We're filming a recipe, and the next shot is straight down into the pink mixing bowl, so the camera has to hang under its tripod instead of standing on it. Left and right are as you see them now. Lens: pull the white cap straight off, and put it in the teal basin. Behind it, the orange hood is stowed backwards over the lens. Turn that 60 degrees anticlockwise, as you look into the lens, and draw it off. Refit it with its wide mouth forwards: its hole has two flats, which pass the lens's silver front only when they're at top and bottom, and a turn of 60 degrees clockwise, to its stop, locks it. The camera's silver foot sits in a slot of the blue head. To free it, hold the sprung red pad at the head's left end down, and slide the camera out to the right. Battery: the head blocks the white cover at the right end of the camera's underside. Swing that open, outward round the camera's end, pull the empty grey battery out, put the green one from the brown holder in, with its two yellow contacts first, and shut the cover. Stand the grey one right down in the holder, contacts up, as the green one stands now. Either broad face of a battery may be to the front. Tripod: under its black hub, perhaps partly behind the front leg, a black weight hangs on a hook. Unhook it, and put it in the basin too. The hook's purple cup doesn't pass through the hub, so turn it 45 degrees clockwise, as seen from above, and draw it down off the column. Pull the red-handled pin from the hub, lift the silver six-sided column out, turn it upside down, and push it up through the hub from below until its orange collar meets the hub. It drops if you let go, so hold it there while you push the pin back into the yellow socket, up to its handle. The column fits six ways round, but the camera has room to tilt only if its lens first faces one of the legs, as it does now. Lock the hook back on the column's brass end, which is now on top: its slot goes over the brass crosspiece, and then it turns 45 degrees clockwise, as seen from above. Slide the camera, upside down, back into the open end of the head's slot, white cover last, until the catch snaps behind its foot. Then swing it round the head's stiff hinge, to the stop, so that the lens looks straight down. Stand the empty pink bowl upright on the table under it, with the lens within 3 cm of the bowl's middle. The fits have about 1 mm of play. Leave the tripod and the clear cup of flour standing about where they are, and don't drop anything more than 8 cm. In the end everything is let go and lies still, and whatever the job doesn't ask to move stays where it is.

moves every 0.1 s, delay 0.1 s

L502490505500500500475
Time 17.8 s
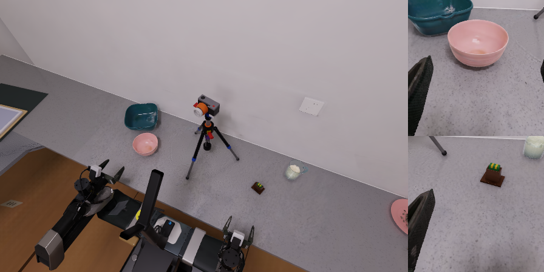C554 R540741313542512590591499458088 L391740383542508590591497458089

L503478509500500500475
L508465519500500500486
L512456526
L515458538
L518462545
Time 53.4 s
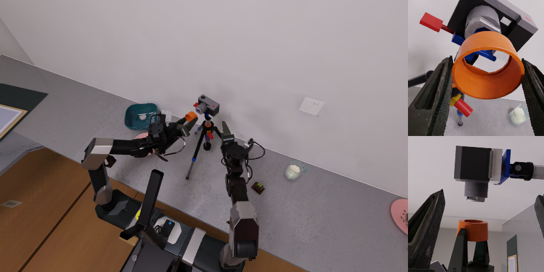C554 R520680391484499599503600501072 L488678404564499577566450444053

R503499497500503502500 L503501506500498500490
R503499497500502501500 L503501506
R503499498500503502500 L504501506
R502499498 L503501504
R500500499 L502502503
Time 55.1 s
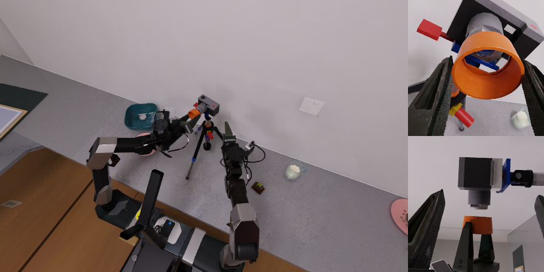C554 R522679390490499600500600501072 L491678408564500577567451444053

L503500505501501501490
L502500503
L501499503
L502500503
L503500503
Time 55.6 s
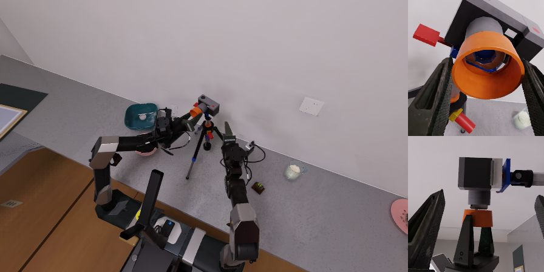C554 R522679390490499600500600501072 L492678410565499576567452443053

L503500503
L503500504
L503500503
L502500503
hold
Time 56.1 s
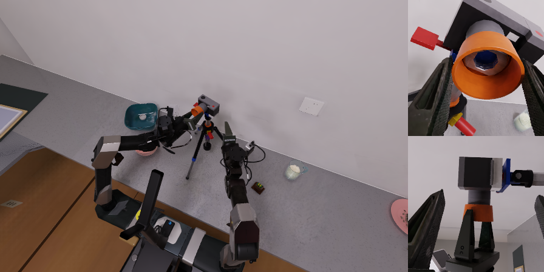C554 R522679390490499600500600501072 L494678411565500576567452443053

hold
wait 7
L500500500513500516490
L500500500527500533490
L500500500532500539490
L500500500532500539490
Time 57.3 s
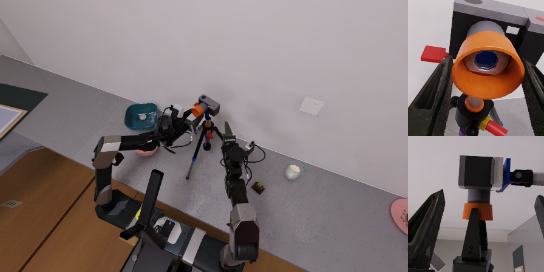C554 R522679390490499600500600501072 L494678412565499576576502435053

L500500500531499538490
L500500500532499538490
L500500499518500522490
L500501499503500505490
hold
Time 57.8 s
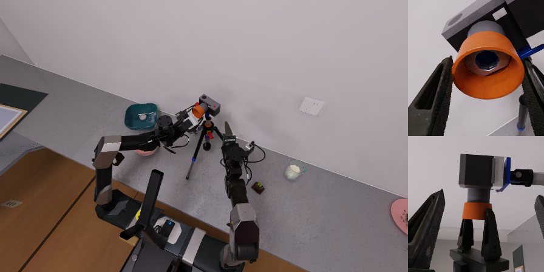C554 R522679390490499600500600501072 L494677412566499575560560448053

hold
hold
hold
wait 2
L500500500500500500519
L500500500500500500519
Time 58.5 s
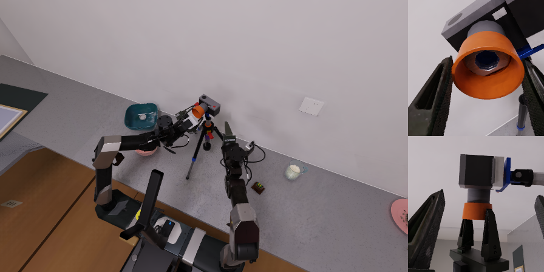C554 R522679390490499600500600501072 L494677412566500575560560448054

L500500499500500500516
hold
hold
hold
hold
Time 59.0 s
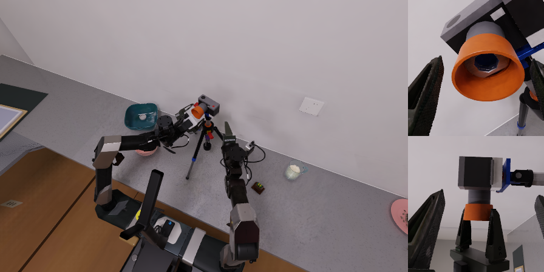C554 R522679390490499600500600501072 L494678412565500576560560448071

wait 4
L493499494
L487498487499501499500
L479496489497506497475
L473494494494510495475
L473496505491512494485
L477499513489512495500
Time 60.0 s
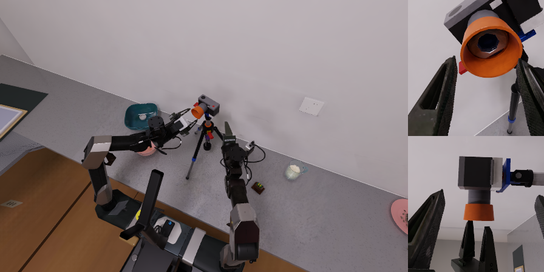C554 R522679390490499600500600501072 L486677408576502565555552435046

L482500520488511496500
L485499522487511496500
L487499523486510496500
L488501524485509496500
R495499507500505500500 L491500524485509496500
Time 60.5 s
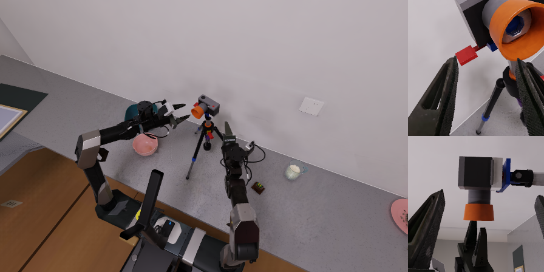C554 R522679390490499600500600501072 L481677415588509546542532415046

R490497514501511501500 L493502525484509498500
R479498520501512502500 L499502527485508498500
R476502521499512501500 L503500527487505498500
R478503517499508501500 L505501521491503499500
R480503515499506501500 L507502515494502499500
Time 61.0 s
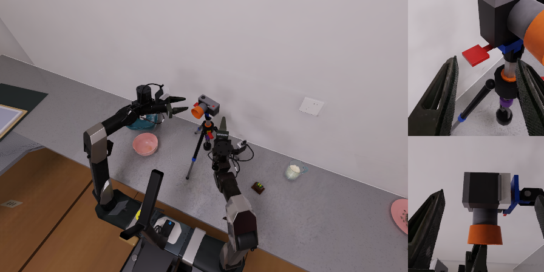C554 R519677396513497599498600503072 L480677425595515529528507404046

R485502513499507501500 L508502510496502499500
R486502512500505500500 L508503508
R488502510500504500500 L507503507498501500500
R490502508499504500500 L506502506497501500500
R492501507499503500500 L505502506
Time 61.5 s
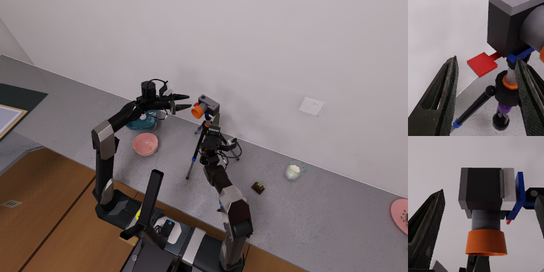C554 R514677401525498597496600504072 L484678429596516525525501403046

R492502507499503500500 L505502504
R492503507499504500500 L506502503
R492503506 L506502501
R494503504 L504502501
R497502502 L503502500
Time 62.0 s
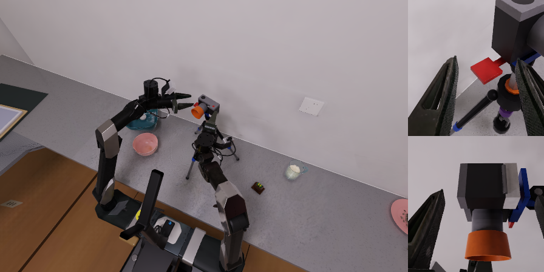C554 R511677403530498595496600503072 L486679430595516525525501403046

R499501501
hold
hold
hold
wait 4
R500499508499501498500 L503502500500500500460
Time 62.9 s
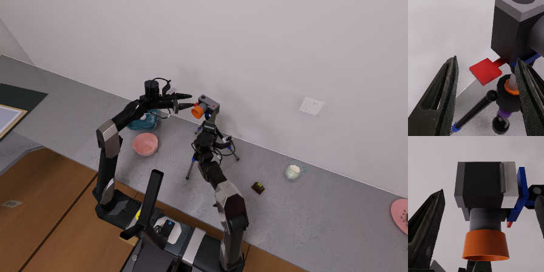C554 R511678403530498595496600503072 L487679430596516525525500403046

R501498516498501497500 L505505501499500500460
R501500514 L505505501499500500469
R503502513499501498500 L505505502500500500488
R503502513 L505505502
R503500513499501499500 L506506502
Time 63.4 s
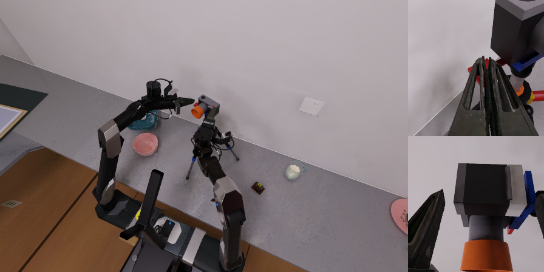C554 R511677408530499595499600501072 L488680430595516525525500403000

R502501509 L504505502
R503501508 L504504502499501500500
R504501508 L504504502
R504501508 L505504502
R503502507 L504504501
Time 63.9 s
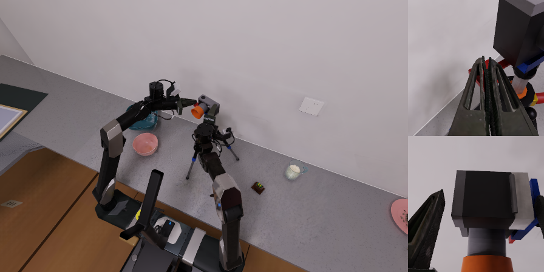C554 R512677412531500595500600500072 L491683431595517525525499403000

R503502507 L504503501
R504501506 L503502501
R503500504 L502502500
R502501502
R501501501500500500460
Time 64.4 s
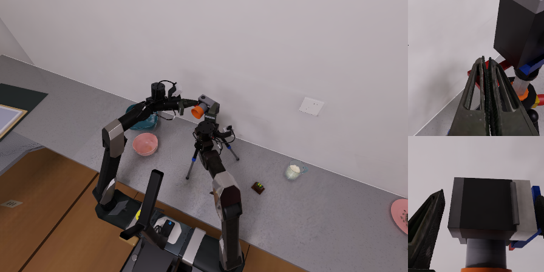C554 R513677415531500595501600500072 L492684432596517524525499403000

R501501500500500500460
R501501500500500500460
R501500500500500501460
R501500500500500501460
hold
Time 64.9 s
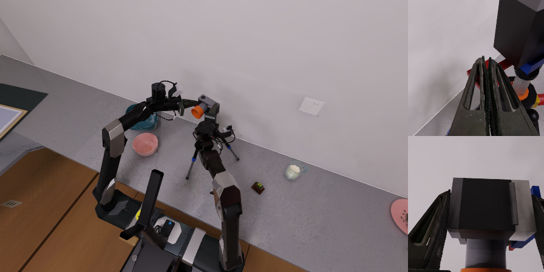C554 R513677415531500595500600500060 L492684432596517524525499403000

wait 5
L499501501
L498503501500500499500
L498506501
L497507500
L498507500
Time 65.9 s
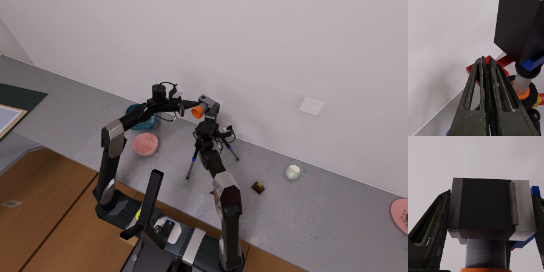C554 R513677415531500595500600500060 L492686432596515524524499403000

L498509500
L499509500
L499508501
R500499499 L499506501
R501498499 L499505501
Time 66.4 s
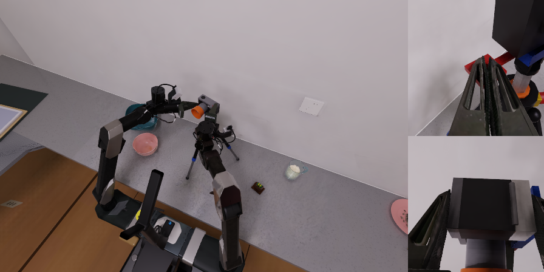C554 R513677415531500595500600500060 L492687431596514524524500403000

R503499498 L499505501
R504500497 L499505501
R506499495 L499505501
R507499494 L500505502
R506499495 L500504502
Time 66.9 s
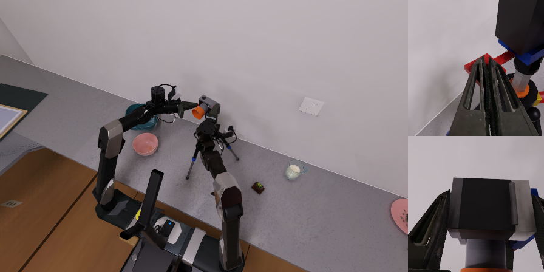C554 R514677414530500595500600500060 L492687431596514524524500403000

R504498497 L500504502
R502499499 L500504502
L500504502
R501499499 L500503502
L500503501
L500503501
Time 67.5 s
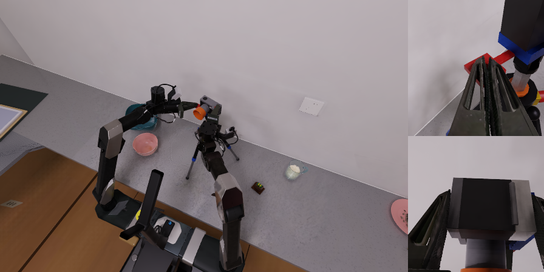C554 R515677413530500595500600500060 L492687431596514524524499403000

L500503501
L500503501
L501503500
L501502500
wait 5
R503500497
R507499495501500501490
R511499492
R514499490
R517497486
R520496484 L501502501
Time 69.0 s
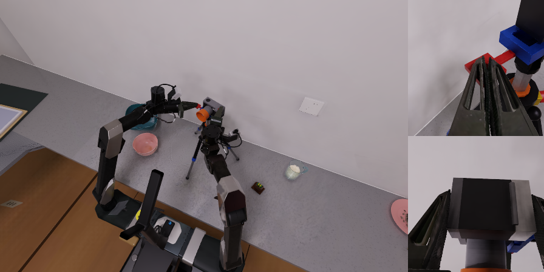C554 R520677409530500595499600501060 L492687431596514524524499403000

R524492484498499500490 L501497501
R527489484497498500490 L501491501499501500500
R528490486492496501490 L494483499
R527491489488494503490 L486475498500500499500
R525491485487493505490 L474476492503500498540
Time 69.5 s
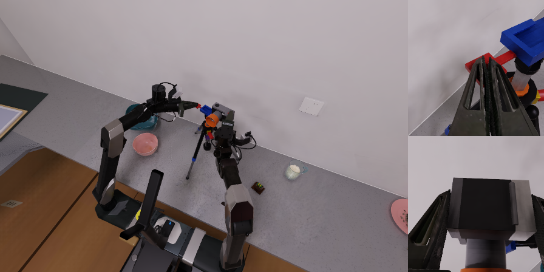C554 R531677403523515596498599485060 L491687431596519522524496403000

R524495482486494507490 L466476486507501497540
R517499482488495508490 L471487476513504499540
R512505483489496509490 L481492469518507499525
R506505490493497506490 L490492475513505498512
R504509493493498505490 L493495475513505498500
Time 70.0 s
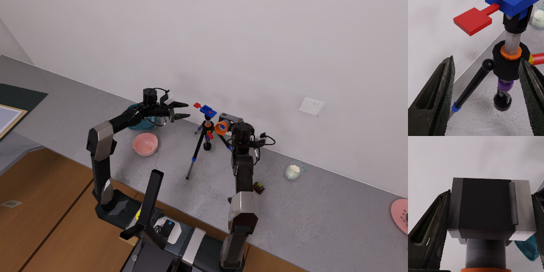C554 R537682395512540591489591461060 L482692425595522520519507402053

R500515492492497507490 L492498471518507498500
R500515493492498506490 L492498472516506498500
R500515491491498507490 L495497472516506497500
R499517489490497509490 L498501471518507498500
R500512491493498507490 L499499474515507498500
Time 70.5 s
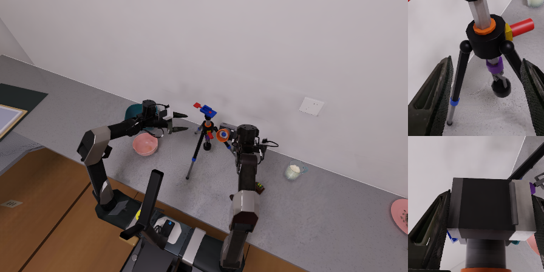C554 R537693389501559581480579442060 L480703413596524514506531405055

R499512490492499507490 L499499474515507497500
R497514487490499509490 L499500472518507497500
R497512490492499508490 L498497475515506497500
R497513491492500507490 L498497475514507496500
R495517488490500509490 L497499473518508496500
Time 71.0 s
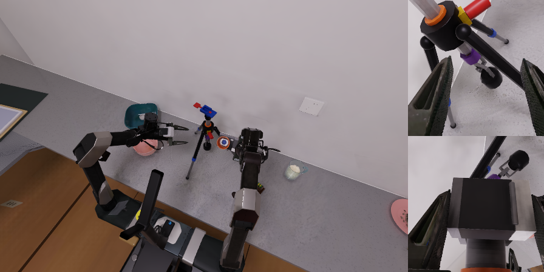C554 R537701383493571570472566430060 L480712404596526508495547412055

R495516489492500508490 L497498475515507496500
R496516489491501508490 L497498475514506496500
R494517485489501509490 L496500473518507495500
R494513488492500507490 L496498475515507495500
R494514488492501508490 L495498476514507496500
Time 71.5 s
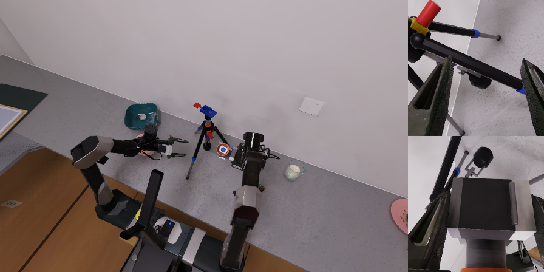C554 R535712376483582555462546420060 L479724391596528502482566427055

R492515485489502510490 L494499474517508495500
R494512487491501508490 L495496476514507495500
R493511487491502508490 L495499477514507495500
R491514484489503510490 L496501475518508494500
R492510487491501508490 L497498480513506495500
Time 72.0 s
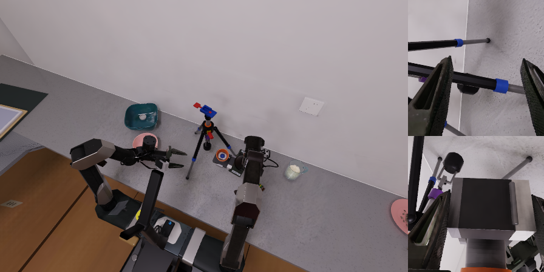C554 R531719368472588539453523415060 L476733380596529497473581448055

R488515492491502508490 L499498481513507495500
R482521493489503511490 L500501479518509494500
R477528493487503512490 L503504478517509495500
R476530495488504511490 L505503481514508495500
R480522497492502509490 L506495487511506494500
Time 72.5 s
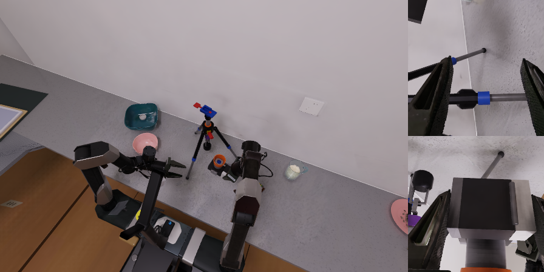C554 R525729364462589526445501417060 L475741371595531491468590470055

R479521494491501508490 L515492492507503494500
R479522493490503508490 L522488495504502493500
R480522493491502508490 L524487496503502493500
R483517492492501506490 L517483498503501492500
R486512494494501505490 L511481499503501492500
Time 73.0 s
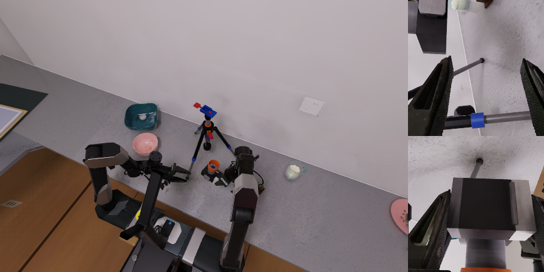C554 R517741361452587514441480422060 L481746367594532489466591477055

R487509495495501505490 L508480500502500493500
R490507496496501504490 L508480501502500493500
R491505497497500503490 L507479500502501493500
R492504498498500503490 L506480500502501493500
R492503498499500503490 L506479500502500493500
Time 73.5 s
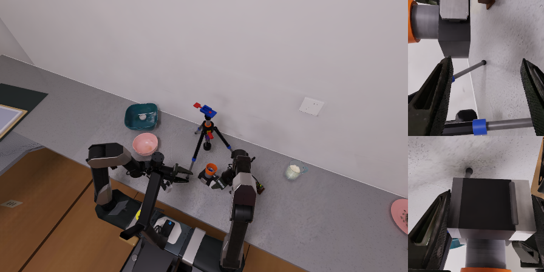C554 R514746358449586508440471426060 L483746367594532489466591478055

R492503498499500503490 L505480500502500493500
R492503498498500503490 L504479500502501493500
R493502498498500503490 L504479501502501493500
R494500500 L504479501502500493500
R495499501 L503484501502500494500
